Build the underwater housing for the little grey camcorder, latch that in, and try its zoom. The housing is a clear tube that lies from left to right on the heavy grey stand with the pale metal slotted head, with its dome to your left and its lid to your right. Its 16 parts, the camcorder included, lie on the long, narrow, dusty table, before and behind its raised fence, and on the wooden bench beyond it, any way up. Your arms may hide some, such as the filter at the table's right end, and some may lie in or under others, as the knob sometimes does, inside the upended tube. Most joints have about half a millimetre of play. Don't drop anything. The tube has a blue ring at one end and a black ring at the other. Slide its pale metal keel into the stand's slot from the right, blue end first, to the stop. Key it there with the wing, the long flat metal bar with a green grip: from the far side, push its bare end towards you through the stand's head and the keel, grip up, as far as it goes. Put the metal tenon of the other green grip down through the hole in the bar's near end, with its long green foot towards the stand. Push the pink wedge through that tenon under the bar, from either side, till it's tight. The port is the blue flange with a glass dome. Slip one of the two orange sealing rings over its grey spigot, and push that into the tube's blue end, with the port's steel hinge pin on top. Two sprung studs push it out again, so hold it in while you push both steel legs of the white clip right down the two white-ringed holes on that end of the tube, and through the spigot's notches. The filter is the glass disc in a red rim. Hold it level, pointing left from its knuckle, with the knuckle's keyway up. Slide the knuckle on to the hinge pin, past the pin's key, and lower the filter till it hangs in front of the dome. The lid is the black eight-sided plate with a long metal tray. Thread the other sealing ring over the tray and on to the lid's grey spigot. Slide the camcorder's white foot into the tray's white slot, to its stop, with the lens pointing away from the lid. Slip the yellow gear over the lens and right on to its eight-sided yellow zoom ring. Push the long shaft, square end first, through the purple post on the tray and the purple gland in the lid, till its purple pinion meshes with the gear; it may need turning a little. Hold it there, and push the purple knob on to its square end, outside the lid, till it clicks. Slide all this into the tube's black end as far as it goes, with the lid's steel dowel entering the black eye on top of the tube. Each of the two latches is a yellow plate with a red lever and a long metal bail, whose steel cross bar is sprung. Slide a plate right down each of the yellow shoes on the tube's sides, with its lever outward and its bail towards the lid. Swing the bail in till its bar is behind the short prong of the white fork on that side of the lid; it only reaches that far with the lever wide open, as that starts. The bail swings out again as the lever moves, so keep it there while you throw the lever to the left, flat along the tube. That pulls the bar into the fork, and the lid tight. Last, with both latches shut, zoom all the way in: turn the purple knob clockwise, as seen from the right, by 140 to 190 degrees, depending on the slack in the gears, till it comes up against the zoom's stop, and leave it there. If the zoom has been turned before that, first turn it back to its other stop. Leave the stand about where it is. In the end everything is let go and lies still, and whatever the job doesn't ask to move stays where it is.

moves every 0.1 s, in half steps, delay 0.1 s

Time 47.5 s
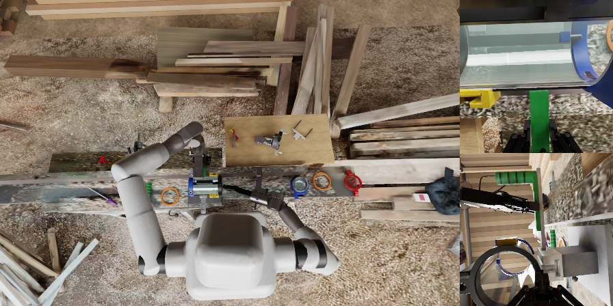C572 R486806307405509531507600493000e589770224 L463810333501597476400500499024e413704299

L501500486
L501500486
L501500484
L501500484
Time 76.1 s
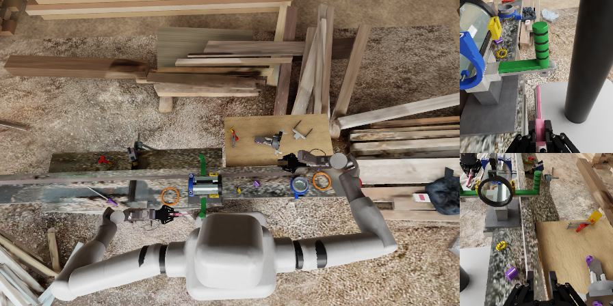C572 R554783328416552513512494599020e623729242 L435810274590544503500506400012e370724215

R638536503478524459500 L549526480488496491490
R636536503480526461500 L544508496496498496490
R634540500480526463500 L526498503
R632546498478528463500 L510498498
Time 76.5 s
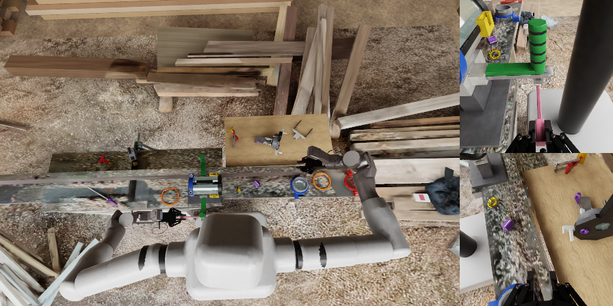C572 R580791328436575515528505596020e626719240 L443814271591540502502500400012e372730213

R624554494480530465500
R619560490480530467500
R613574483478528463500
R601582487480526463500
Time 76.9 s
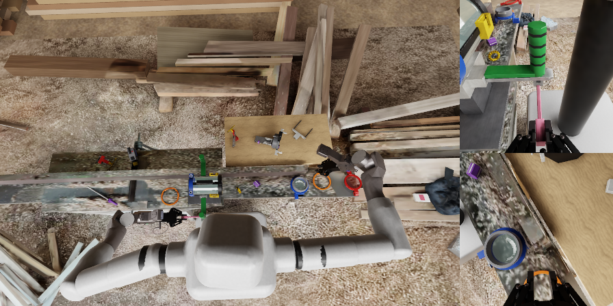C572 R607804326463592512550509586020e626719241 L443814271592540502502500400012e372730213

R576584496482518463500
R562580503484512463500
R533556516489504471500
R521536519493500476500
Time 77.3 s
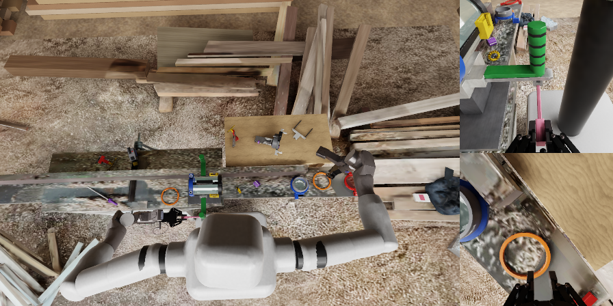C572 R625821324492600502562503579020e623729246 L443814271592540502502500400012e372730213

R507516516499500488500
R496504508
R500500502
hold
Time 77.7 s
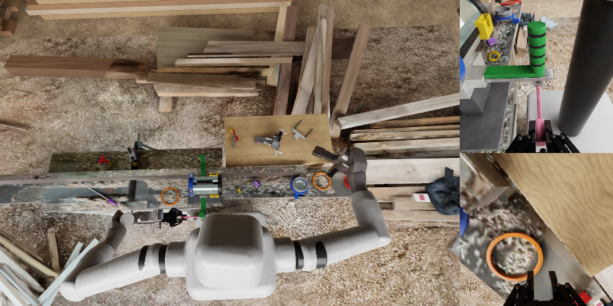C572 R626824326500600500562500579020e621733249 L443814271592540502502500400012e372730213

hold
L506500502
L512500503
L512500503
L510500500
L510500500
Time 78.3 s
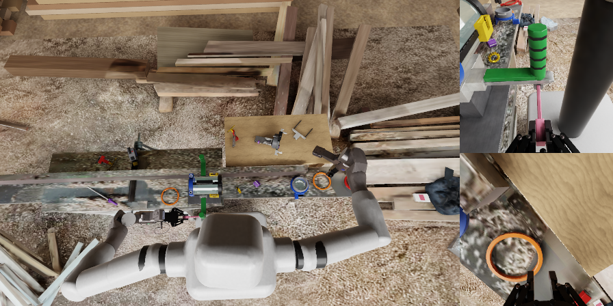C572 R626824326500600500562499579020e621733249 L445814271592540502502500400012e372731213

L514500501
L516500501
L516498501
L514498501
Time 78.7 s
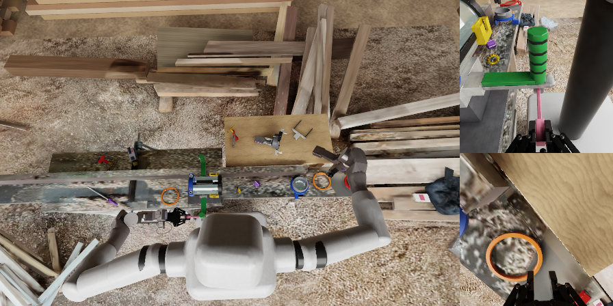C572 R626824326500600500562499579020e621733249 L448814271592540502502500400012e373732212

L514500501
L516500501
L516500501
L516498501
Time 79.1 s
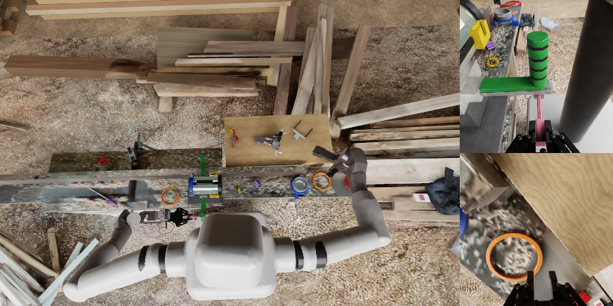C572 R626824326500600500562499579020e621733249 L451814271592540502502500400012e373733212

L514498501
L514498501
L514500501
L508500500
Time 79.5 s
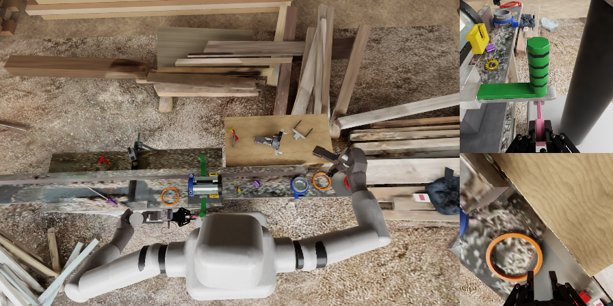C572 R626824326500600500562499579020e621733249 L454814271592540502502500400012e374734211

hold
hold
hold
L504500500
L510500500
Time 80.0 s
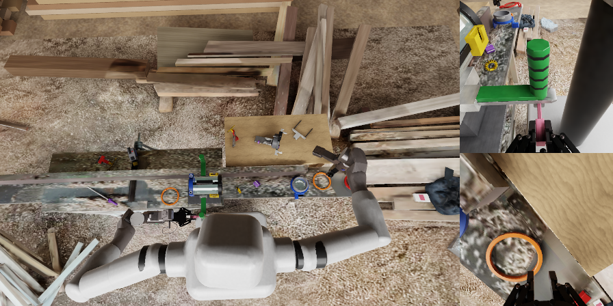C572 R626824326500600500562499579020e621733249 L454814271592540502502500400012e374734211

L512500501
L510500500
L510500500
L510500500
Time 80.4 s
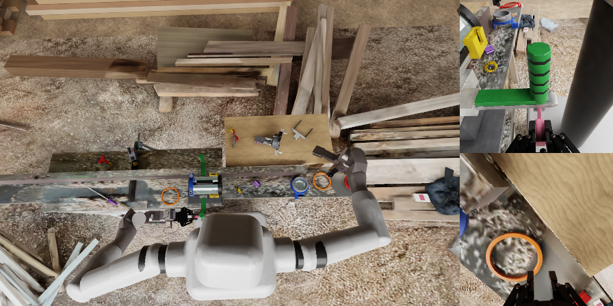C572 R626824326500600500562499579020e621733249 L456814271592540502502500400012e374735211

L510500500
L500500500
L500500500
hold
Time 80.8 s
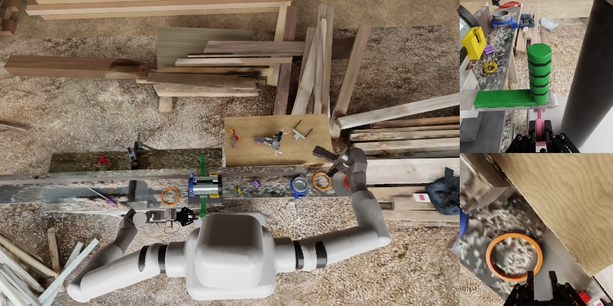C572 R626824326500600500562499579020e621733249 L457814271592540501502500400012e375735211

hold
hold
L500500500500500500514
L500500500500500500510
L500500500500500500507
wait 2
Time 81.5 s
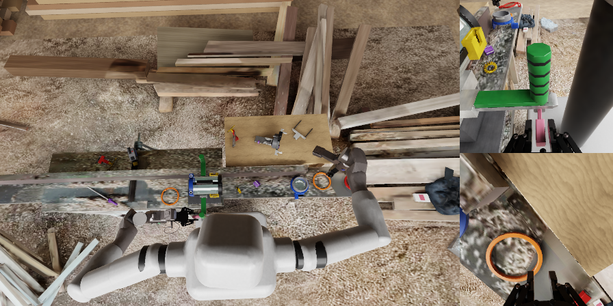C572 R626824326500600500562499579020e620733249 L457814271592540501502500400021e375736211

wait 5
R502518500
R502536500
R500550498
R500556496
R500542496
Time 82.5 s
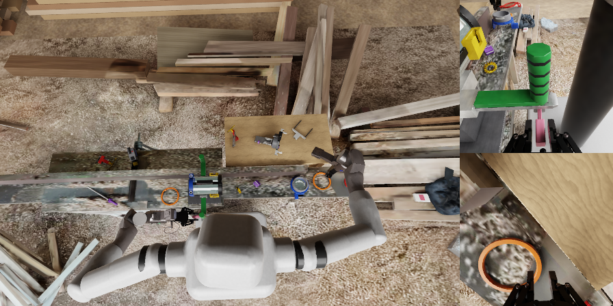C572 R627831327500600501562499578020e619736251 L457814271592540501502500400021e375736211

R500528496
R500512500498498500480
R500504500498498500480
R498498502500500500492
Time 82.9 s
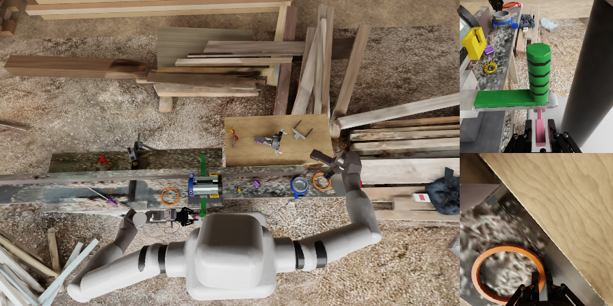C572 R627837326500600500562500579008e617739252 L457814271592540501502500400021e375736211

R500498502500500500493
R500498502500500500493
R500498502500500500493
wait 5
R500480500
R500458500
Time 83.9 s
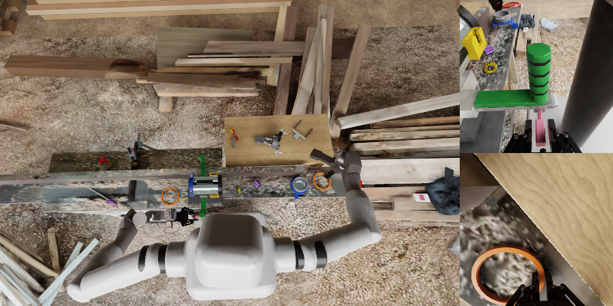C572 R627836326500600499562500578008e618738252 L457814271592540501502500400021e375736211

R498436496502498500493
R496424490504496500493
R490424467504492496493
R480426449504488496493
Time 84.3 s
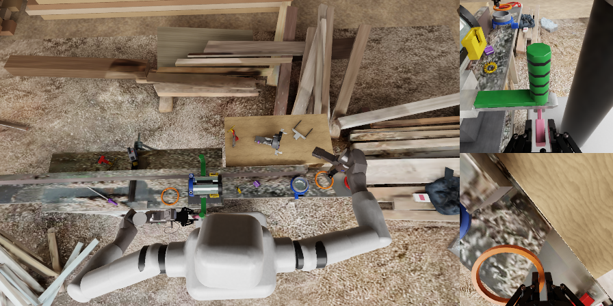C572 R625823324500600501561499579008e622730247 L457814271592540501502500400021e375736211

R462436454504482494493
R454444466504482492493
R427462484504482496493
R418474500504480494493
